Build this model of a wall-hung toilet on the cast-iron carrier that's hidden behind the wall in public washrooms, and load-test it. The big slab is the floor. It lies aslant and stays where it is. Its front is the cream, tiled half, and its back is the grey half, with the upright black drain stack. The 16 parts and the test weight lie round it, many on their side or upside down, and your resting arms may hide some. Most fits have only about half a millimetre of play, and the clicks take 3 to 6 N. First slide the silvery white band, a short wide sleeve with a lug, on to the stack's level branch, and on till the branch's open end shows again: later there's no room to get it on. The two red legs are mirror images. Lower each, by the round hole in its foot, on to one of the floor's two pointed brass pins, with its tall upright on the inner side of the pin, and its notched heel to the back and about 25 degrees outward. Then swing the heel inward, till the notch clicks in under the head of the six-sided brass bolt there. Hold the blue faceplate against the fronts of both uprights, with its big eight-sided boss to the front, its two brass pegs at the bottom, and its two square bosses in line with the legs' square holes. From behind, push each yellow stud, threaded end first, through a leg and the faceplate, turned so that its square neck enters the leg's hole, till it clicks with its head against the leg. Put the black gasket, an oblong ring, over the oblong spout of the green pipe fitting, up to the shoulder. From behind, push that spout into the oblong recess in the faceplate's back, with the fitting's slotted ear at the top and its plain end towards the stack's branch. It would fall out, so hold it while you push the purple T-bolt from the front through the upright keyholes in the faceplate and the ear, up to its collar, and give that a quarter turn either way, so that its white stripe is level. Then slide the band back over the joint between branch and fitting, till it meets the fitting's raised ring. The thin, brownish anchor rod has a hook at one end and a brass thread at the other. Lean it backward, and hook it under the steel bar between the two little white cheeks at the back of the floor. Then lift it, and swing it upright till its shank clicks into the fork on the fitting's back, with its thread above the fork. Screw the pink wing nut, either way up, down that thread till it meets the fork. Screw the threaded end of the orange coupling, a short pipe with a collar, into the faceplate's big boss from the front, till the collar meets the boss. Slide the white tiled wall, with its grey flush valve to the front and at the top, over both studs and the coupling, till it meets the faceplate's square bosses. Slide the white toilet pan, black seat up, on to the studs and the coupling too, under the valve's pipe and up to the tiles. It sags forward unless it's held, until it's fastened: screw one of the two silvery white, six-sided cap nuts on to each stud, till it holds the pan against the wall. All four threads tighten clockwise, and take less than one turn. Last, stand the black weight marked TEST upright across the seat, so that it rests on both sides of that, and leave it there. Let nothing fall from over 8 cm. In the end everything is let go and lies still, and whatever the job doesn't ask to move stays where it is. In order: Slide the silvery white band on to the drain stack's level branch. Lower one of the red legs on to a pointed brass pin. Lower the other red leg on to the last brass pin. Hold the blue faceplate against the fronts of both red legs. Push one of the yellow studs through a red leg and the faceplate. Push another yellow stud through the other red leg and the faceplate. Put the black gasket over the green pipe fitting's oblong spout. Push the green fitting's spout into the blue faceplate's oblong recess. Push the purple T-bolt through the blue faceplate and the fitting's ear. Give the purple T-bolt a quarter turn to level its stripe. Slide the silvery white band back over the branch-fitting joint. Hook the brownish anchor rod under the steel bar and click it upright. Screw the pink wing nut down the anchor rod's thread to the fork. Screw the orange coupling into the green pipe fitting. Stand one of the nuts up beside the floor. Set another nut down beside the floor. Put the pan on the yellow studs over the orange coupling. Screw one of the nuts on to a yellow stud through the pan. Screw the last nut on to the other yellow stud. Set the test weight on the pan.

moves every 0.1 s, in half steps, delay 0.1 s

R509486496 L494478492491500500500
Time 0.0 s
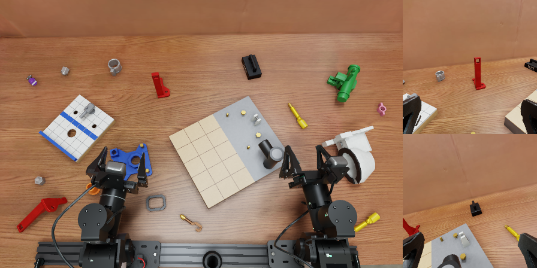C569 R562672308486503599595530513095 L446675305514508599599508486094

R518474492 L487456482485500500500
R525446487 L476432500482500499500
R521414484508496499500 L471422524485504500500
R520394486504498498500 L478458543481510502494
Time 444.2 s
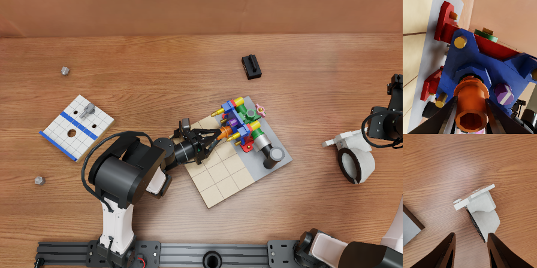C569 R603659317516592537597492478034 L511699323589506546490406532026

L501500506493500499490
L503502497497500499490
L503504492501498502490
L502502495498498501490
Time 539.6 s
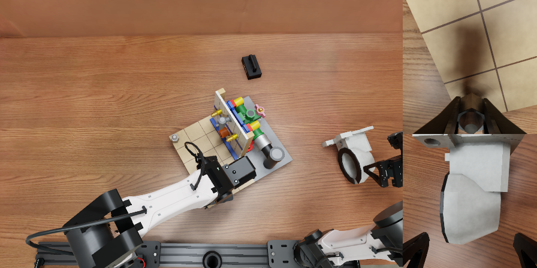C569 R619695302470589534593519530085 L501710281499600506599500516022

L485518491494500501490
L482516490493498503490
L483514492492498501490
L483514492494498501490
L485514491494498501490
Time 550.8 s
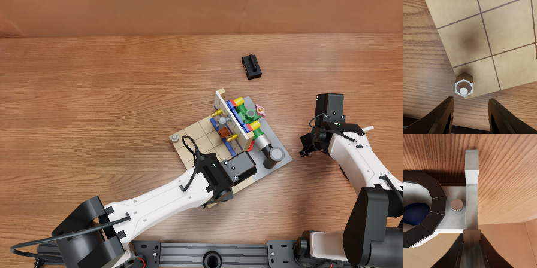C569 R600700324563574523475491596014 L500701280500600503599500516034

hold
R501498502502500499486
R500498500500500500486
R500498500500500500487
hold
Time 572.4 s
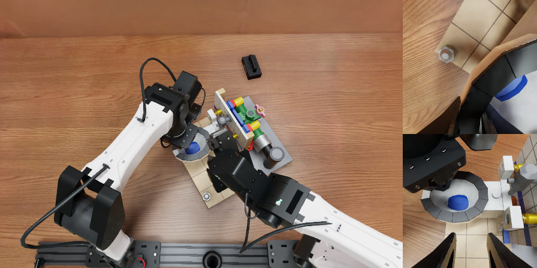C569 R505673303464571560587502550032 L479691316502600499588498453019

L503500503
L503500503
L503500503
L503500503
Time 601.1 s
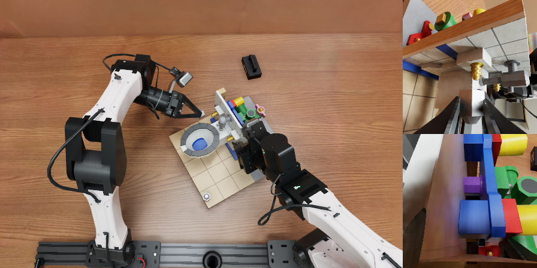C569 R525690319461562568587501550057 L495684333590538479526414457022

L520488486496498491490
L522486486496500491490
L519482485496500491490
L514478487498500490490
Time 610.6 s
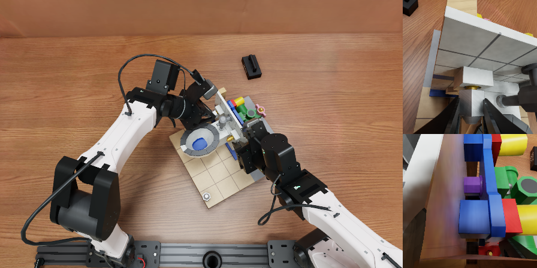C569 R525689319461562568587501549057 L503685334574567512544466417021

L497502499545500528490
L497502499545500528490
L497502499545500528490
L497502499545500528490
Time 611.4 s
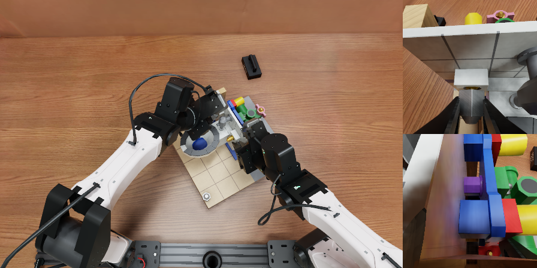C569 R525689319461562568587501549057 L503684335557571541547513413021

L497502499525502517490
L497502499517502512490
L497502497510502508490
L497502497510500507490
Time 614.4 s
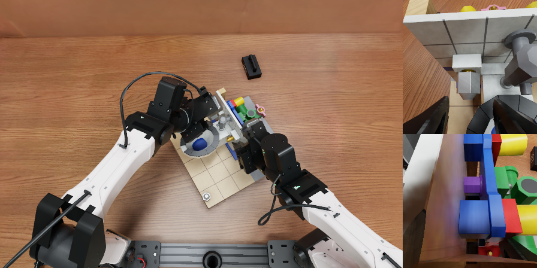C569 R525690319461562568587501549057 L499683332559573533545504411043

L506494513457498469500
L507492515457498469500
L506492513457498469500
L507492515458498471500
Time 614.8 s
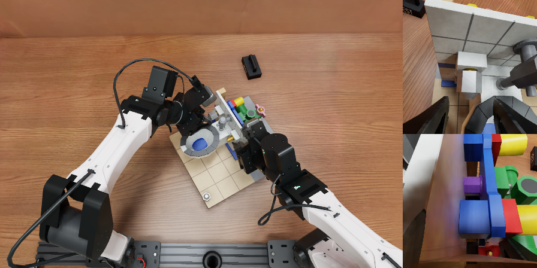C569 R525690319461562568587501549057 L499684332569571516545476414043

L507492515458496471500
L507492515458496471500
L510498513456496471500
L515500513458498471500
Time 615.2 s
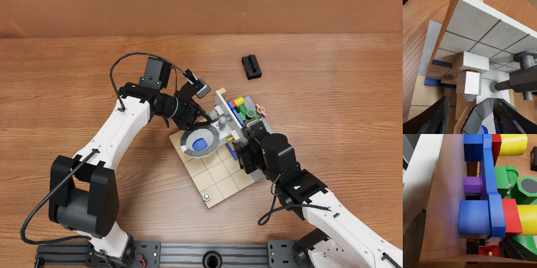C569 R525690319461562568587501549057 L499684332577563501541451423043

L512500512470498478500
L512500512482498484500
L514498511491498491500
L516502510492498493500
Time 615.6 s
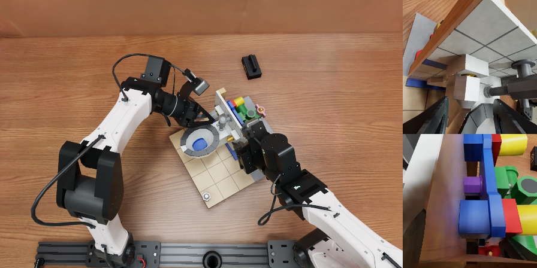C569 R525690319461562568587501549057 L501685331583555492536436432043

L516508510494498496500
L511510510493498499494
L509510509495498498494
L508510507496500500489
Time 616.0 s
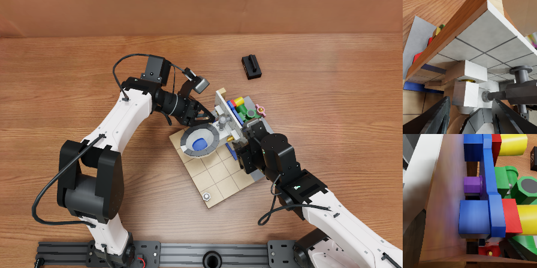C569 R525690319461562568587501549057 L502685332584553493536434433039

L508508507497500499491
L505510506496500500495
L505510506
L505506506
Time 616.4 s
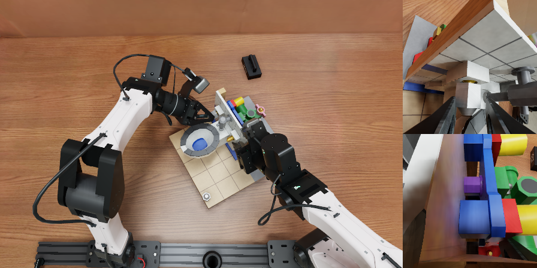C569 R525690319461562568587501549057 L502686332585553492536433434029

L504500505
L503498503502500499494
L503498501502500499494
L500500500500500500494
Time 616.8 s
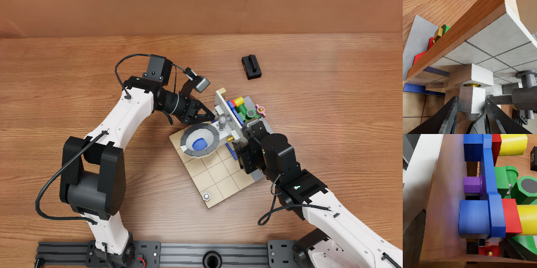C569 R525689319461562568587501549057 L503686333585553492535433435025

hold
hold
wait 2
L500500500500500500494
L500500500500500500494
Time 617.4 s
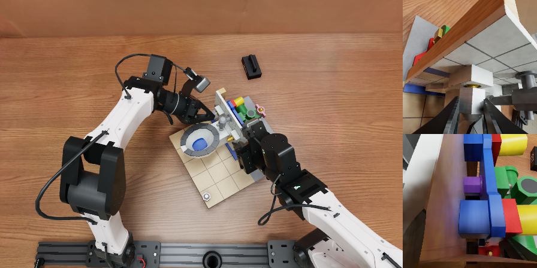C569 R525689319461562568587501549057 L503686333585552492535433435022

L500500500500500500494
L500500500500500500504
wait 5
L500500500506500504500
L498500501512500508500
L498502501518500511500
L498502501524500515500
L497502499532500518500
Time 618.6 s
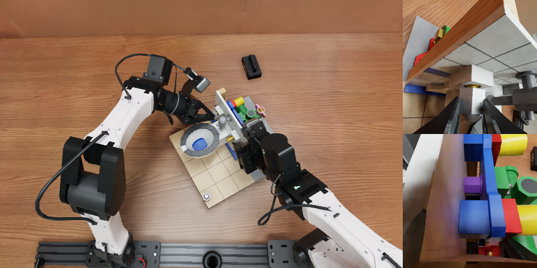C569 R525689319461562568587501549057 L503686333584554493536435434022

L497502499535500519500
L497502499539500522500
L497502499539500524500
L497502499543500527500
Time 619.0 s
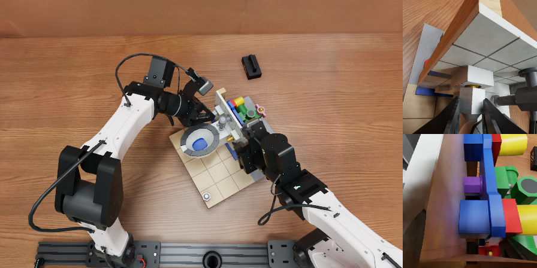C569 R525689319461562568587501549057 L503686333581559500540446426022

L497502499543500527500
L497502499545498528500
L496502500545498528500
L496502500545498528500
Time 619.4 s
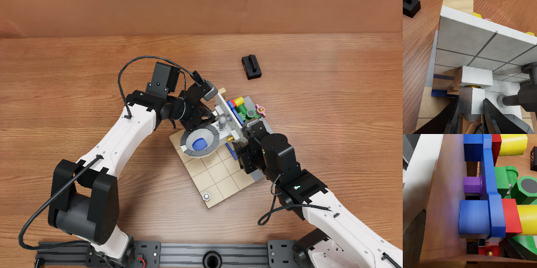C569 R525689319461562568587501549057 L503685334573567514545469416022

L496502500545500528500
L496502500545500526500
L496502500545500526500
L496502500543500527500
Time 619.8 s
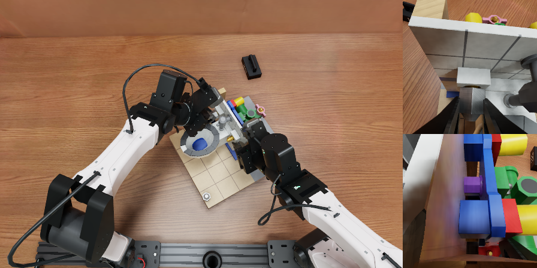C569 R525689319461562568587501549057 L503685334566570527547489412022

L496502500543498527500
L496502500539498524500
L496502500537498523500
L496502500534500522500
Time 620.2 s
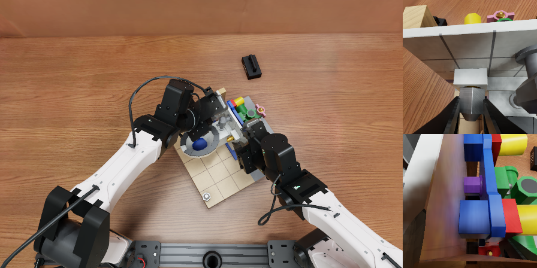C569 R525689319461562568587501549057 L503684335557570543547515413022

L496502500531500521500
L496502500524500515500
L495502498516500510500
L495502498510500507500
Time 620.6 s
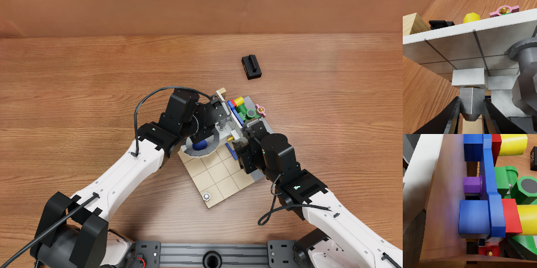C569 R525689319461562568587501549057 L503684335552569551545528415022

L495502498509500505500
L495502498508498503500
L497502497506498504500
L497502497
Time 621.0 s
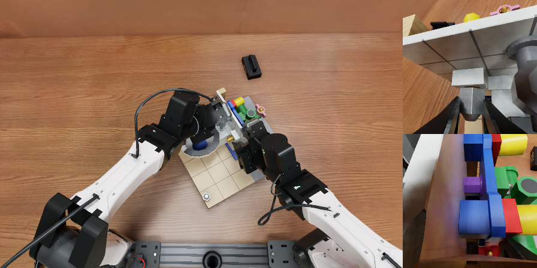C569 R525689319461562568587501549057 L503684335551568553545531416022

L496502500
L496502500
L497502497
L497502499
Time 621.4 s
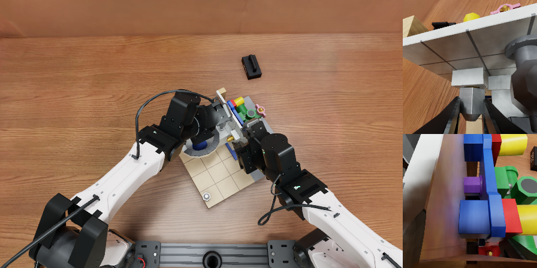C569 R525689319461562568587501549057 L503684335551568554544533417022

L497502499
hold
L497502499500500500507
L500502500
hold
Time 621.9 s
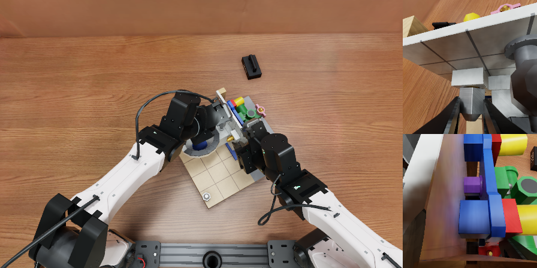C569 R525689319461562568587501549057 L503684335551567554544533417022

hold
L500502500500500500514
L500502500500500500509
L501502497
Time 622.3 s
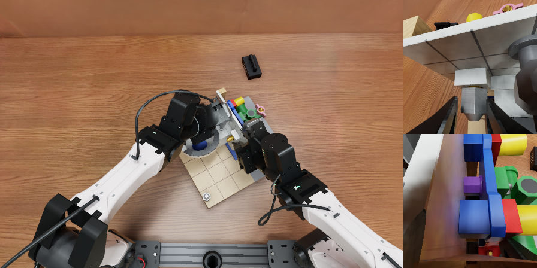C569 R525689319461562568587501549057 L502684335550567555545534418030

L506504493
L506504493
L506504493
L504504494
L496496491492502497500
L490490487489502494500
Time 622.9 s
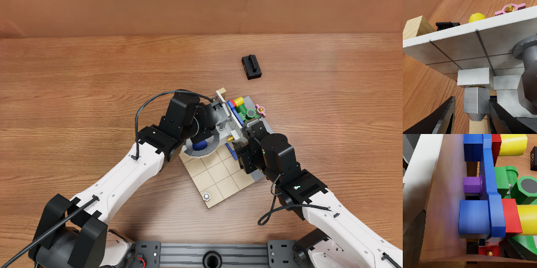C569 R525689319461562568587501549057 L502683335550567555546534418031

L488482488476502487500
L486476498469500479500
L490478507462498473513
L499480513459498468513
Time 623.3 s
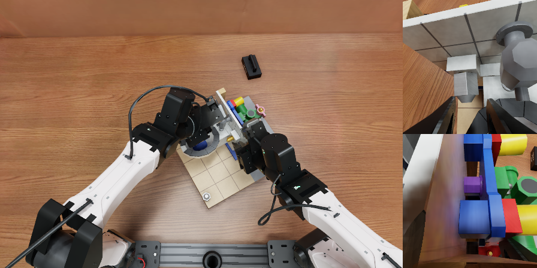C569 R525690319461563568587501550057 L500684331553573544544520412034

L503478525461496467507
L504476529461494467500
L502474530461494467500
L501472532463494466500
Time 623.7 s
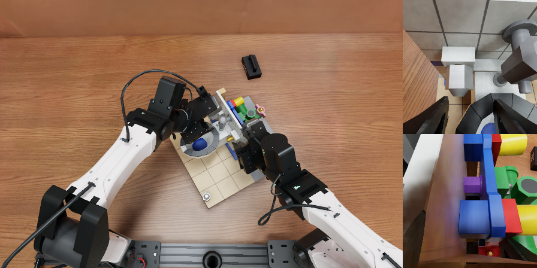C569 R525690319461563568587501550057 L500686329562574524545491411043

L500472533463494466500
L499472531462494469500
L499474531462494469500
L500474533464494468500
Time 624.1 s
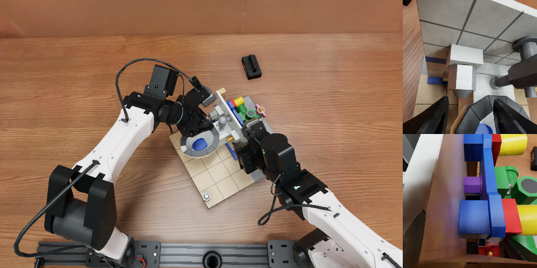C569 R525690319461563568587501550057 L500686330572569507543463418043

L503480531464494468500
L508484532464494468500
L505484531476494476500
L504484529488494483500
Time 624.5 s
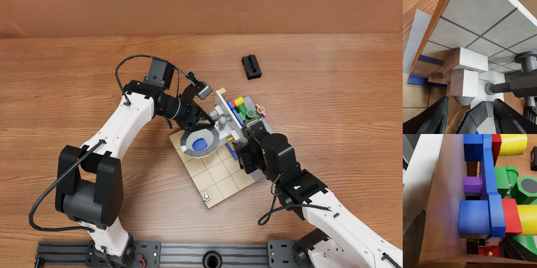C569 R525690319461563568587501550057 L502687330580559493538440429043

L503484527495494489500
L506488528499494492500
L509494529499494494500
L504494529500494496495
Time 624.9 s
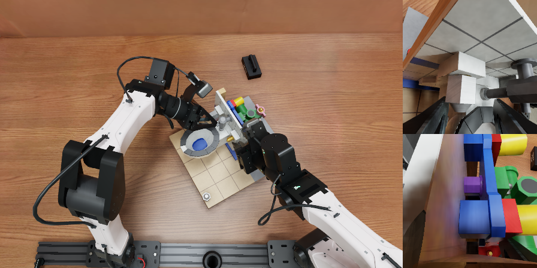C569 R525690319461563568587501550057 L503686330583555490535435433043

L499496527501494497495
L498496525502496499494
L498496525502496499494
L498496525504496498494
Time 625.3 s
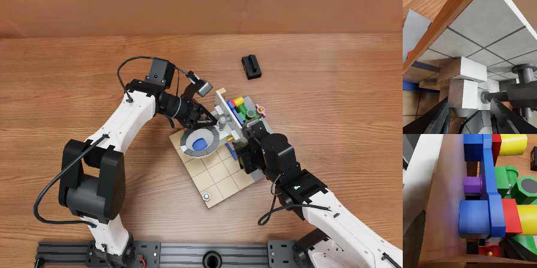C569 R525690319461563568587501550057 L504686330584554491535434434036

L498494525504496498494
L496492521
L497494517
L498496510
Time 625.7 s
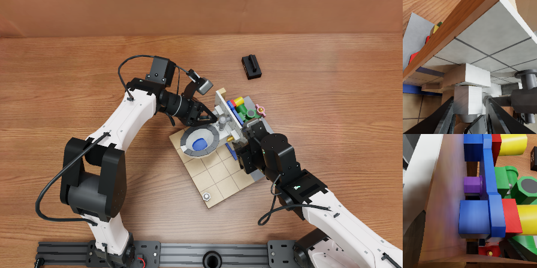C569 R525689319461563568587501550057 L504686332584554491535434434030

L498498505
L497498503
L497498503500500500495
L499498503500500500495
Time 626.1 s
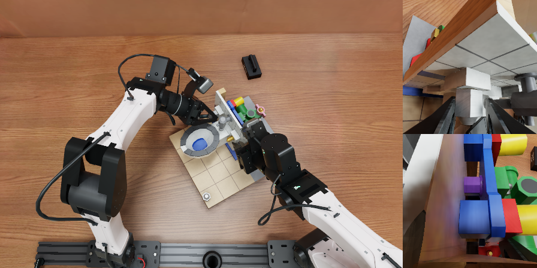C569 R525689319461563568587501550057 L504686332584554492535434433029

L498500501500500500494
L499498498500500500495
hold
hold
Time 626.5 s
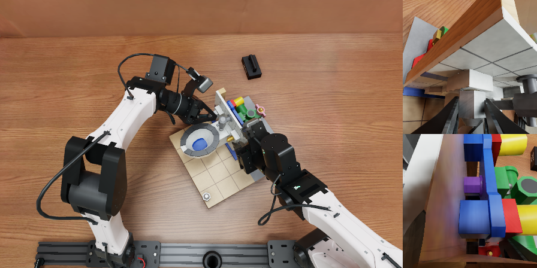C569 R525689319461563568587501550057 L504686333584554492536434433023

hold
L499498498500500500495
L499498498500500500507
hold
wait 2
